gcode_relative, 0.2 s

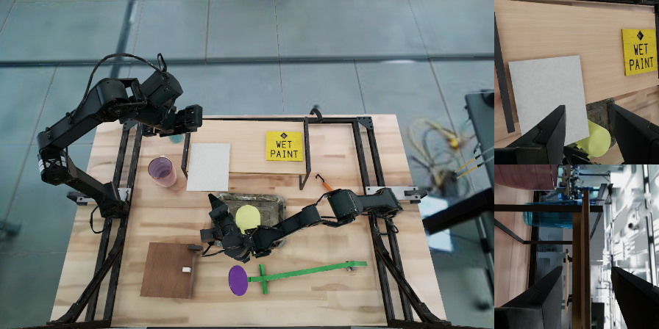R -5 110 149, 86 51 0, -1 1 100, 34. L 135 161 330, 22 -45 -86, -11 -89 44, 32. Camera -300 -7 1038, 42 1 -91, 0 -100 -1

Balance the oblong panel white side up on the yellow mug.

T1 G91 G1 X1.3 Y0.1 Z-0.2 A0.0 B0.0 C0.0 S35.2
T2 G91 G1 X0.0 Y0.0 Z0.0 A0.0 B0.0 C0.0 S31.8
